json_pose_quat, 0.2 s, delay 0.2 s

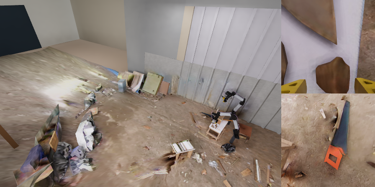R 275 -314 305, 46 -1 -89, -2 -100 0, 94. L 393 161 46, 5 3 -100, 93 -36 3, 45. Camera 1019 2453 2089, 32 -75 -58, -92 -39 0
{"right": {"position": [0.275, -0.314, 0.305], "rotation": [0.003, 0.971, -0.008, 0.237], "gripper": 0.094}, "left": {"position": [0.393, 0.161, 0.046], "rotation": [0.002, 0.824, 0.566, 0.027], "gripper": 0.045}}

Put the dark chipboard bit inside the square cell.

{"right": {"position": [0.274, -0.314, 0.305]}, "left": {"position": [0.388, 0.162, 0.049], "rotation": [-0.009, 0.824, 0.566, 0.021], "gripper": 0.046}}
